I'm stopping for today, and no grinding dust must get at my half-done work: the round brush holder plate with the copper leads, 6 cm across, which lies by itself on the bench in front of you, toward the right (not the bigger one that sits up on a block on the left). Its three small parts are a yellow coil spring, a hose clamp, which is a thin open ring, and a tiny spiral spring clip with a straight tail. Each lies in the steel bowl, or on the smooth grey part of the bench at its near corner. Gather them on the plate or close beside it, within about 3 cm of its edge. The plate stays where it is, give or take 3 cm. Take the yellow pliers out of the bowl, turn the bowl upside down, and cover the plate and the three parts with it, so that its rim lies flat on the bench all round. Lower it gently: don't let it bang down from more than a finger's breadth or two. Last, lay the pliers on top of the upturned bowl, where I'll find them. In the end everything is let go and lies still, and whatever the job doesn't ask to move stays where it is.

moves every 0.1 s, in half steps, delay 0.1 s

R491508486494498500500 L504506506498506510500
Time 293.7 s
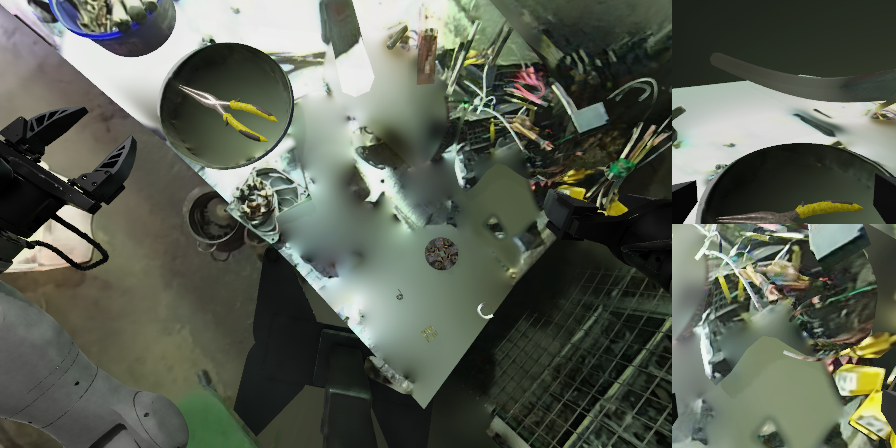C582 R575602273501582558600502495089e619577179 L421602300550526582585499448090e425624189

R481518471490494498500 L509514510496512520500
R459536441480488496493 L520526521491522538493
R445552416470484494493e506468502 L527536530487532553493e399436516
R438558406465482495490e505460509 L527538535487536559490e391414525
R442560402464482494494 L522546532487536564493
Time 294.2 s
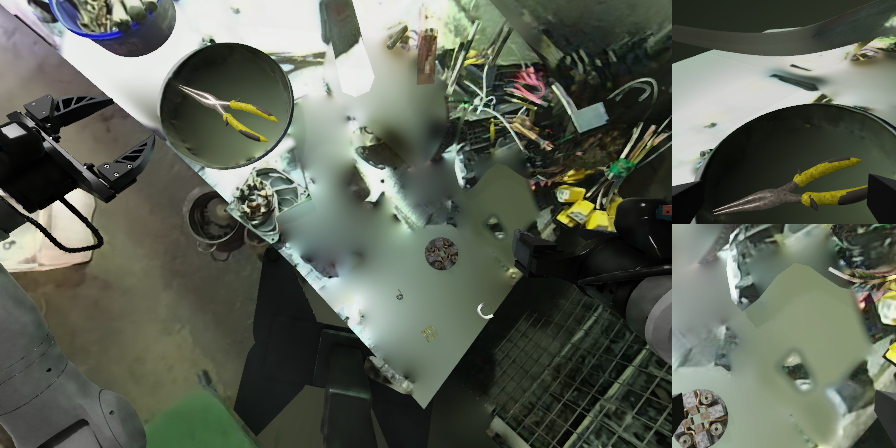C582 R565611260498591542600500504082e620574180 L426609305554547570571519433083e412615193

R439562400464482494491 L523542533487536564491
R436562401466480493494 L525536536488536562494
R435566399466480493491 L524532538488536562491e470404576
R434568396464480494494 L523530539489534560494e491410582
R442574408472484495494 L518526542490534563491
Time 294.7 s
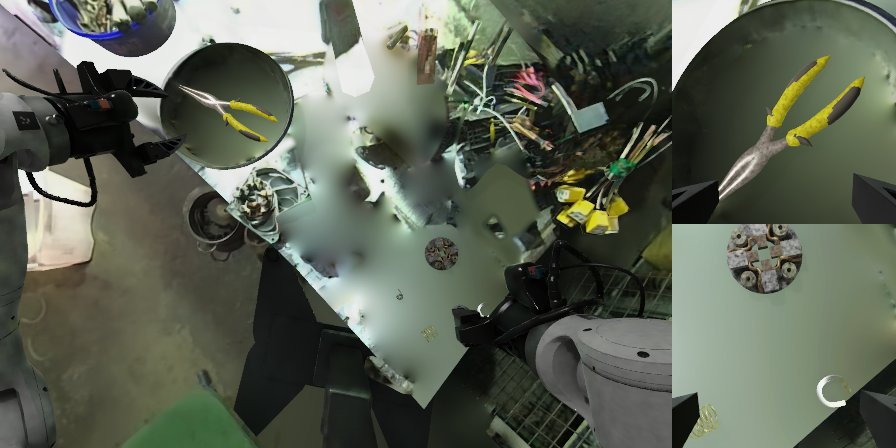C582 R551625237498599515598499518071e618567186 L433621312540578548532537413070e399596206

R449578423482488497500 L527524541491536561494
R464564445489494500500e484502528 L537522543490538558491
R477544465494496500500e490484520 L538526541488538558494e568456583
R496520488 L538526541490536556492e573454577
R499506493 L531524540490534558494
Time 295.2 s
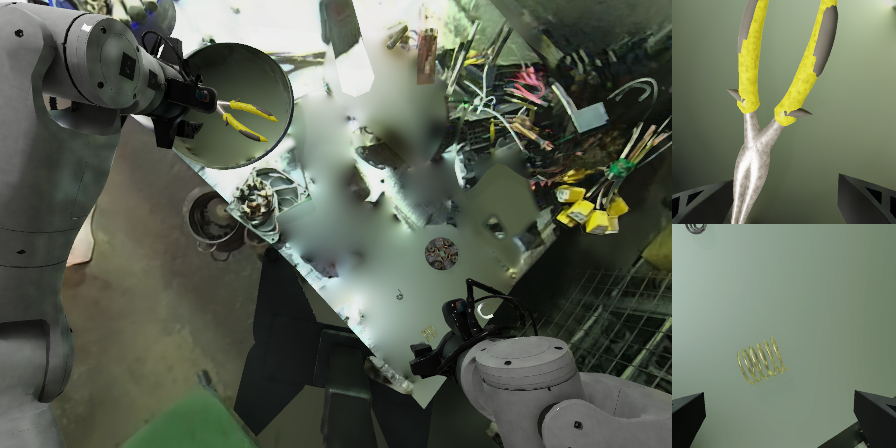C582 R540641221500600500597500526065e614568194 L438631321503595531482531407058e410584227

L529518531492526542494
Re497464507 L526512521496518526500
Re497464507 L509504510497508514500e520482514
R504500501 L506500502e506484507
L498492506
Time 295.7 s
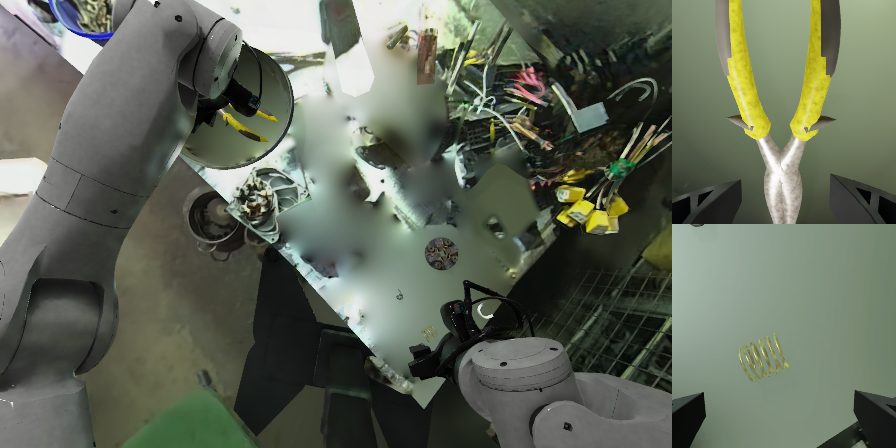C582 R540642220500600499596500526065e613564196 L443636327477594526455514412050e425579238

L497498503
hold
hold
hold
hold
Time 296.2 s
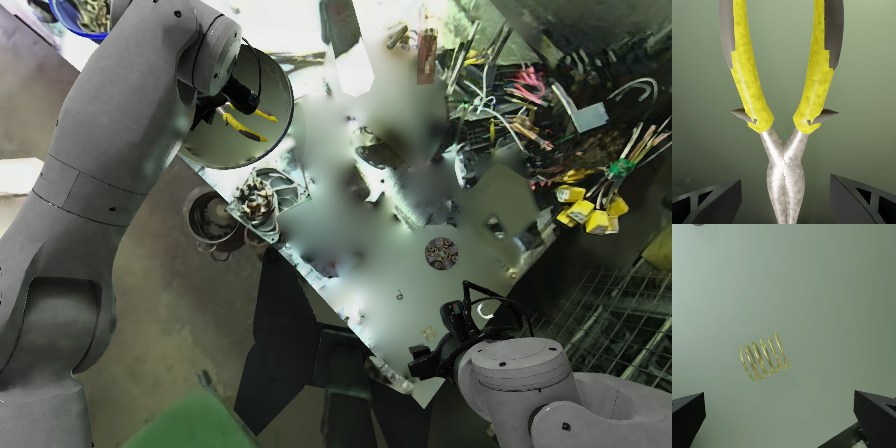C582 R540642220500600499596500527065e613563196 L443636327477594527455514412050e425578238

hold
hold
R500502500500488500500 L490520509
R499502502500476500500 L478540517
R497502503500452500493 L474556517
R496502505500432500493e490474515 L476562516500498500500
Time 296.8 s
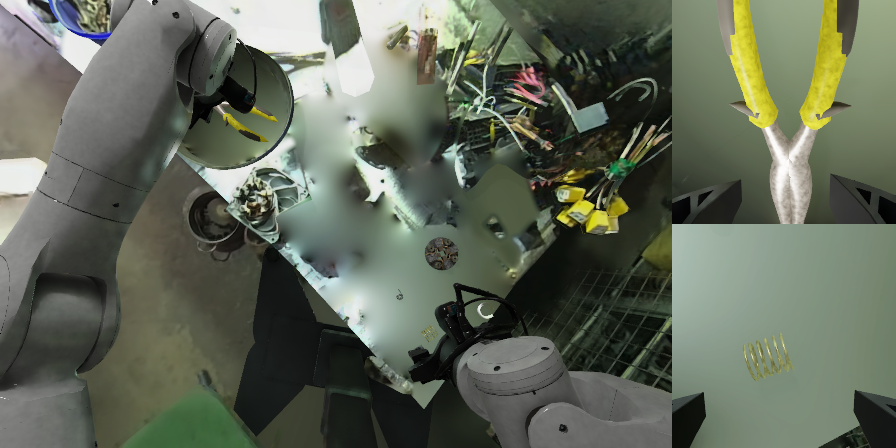C582 R540642220500600500591500540064e612562197 L440640330477593527455515412050e426579239

R496504505500424500492e490480515 L485552511e512504503
R500504506501422498495 L489544506e511500504
R497506503500422500493 L493520506499500502460
R510504506500410494495e432344535 L499506502500500500460
R518506503499396491493e436376526 L504500501500502500464
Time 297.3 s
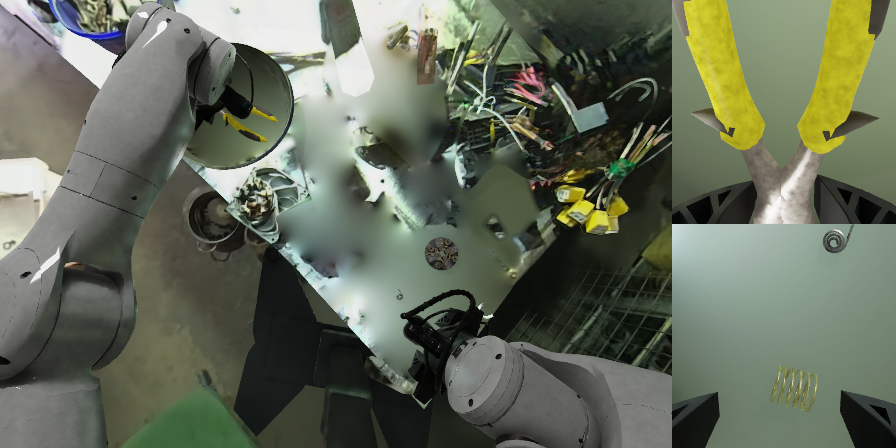C582 R535643222496600501554501584053e607549202 L436650333477593527456515411033e429580239

R521506502498386488495e432390520 L502500501500502500471
R524506499498380488492e422390518 L503480499500500500471
R527506498499376487494e415394513 L503460499500500500471
R529506497500384485493e420412511 L514420491504506501490
R529508499500402485500e434436508 L525392482505512504490
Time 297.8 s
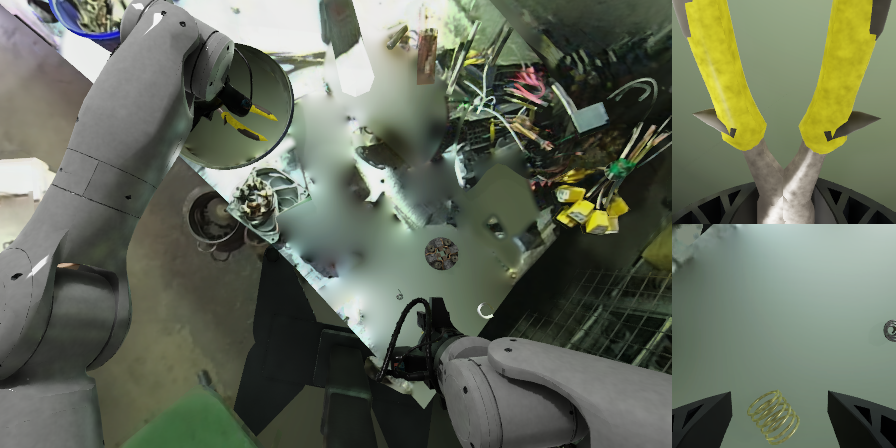C582 R534644223496600501480498598042e595530206 L437645331476593527455514412029e427578239

R516526502499454491500 L526406484506514502490e462456493
R505544504501488498500 L520434488504510501490e474458496
R502540501 L504466495503504503490
R501528496 L502484501
R500514500500502500473
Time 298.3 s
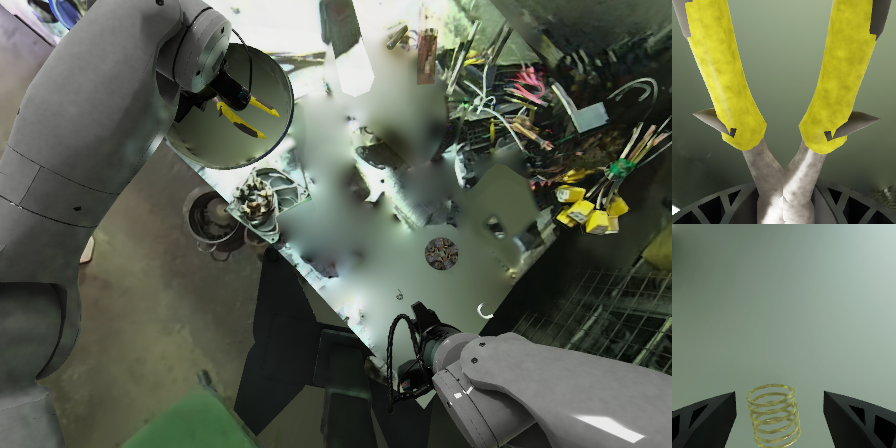C582 R537650223500600501450500586039e586526210 L442630328477592530448515416029e421571238

R500506500498502499473
R499502502500500500485 Le497480501
R499502502500500500495 Le497480501
R499480502 L497492503
R499458502
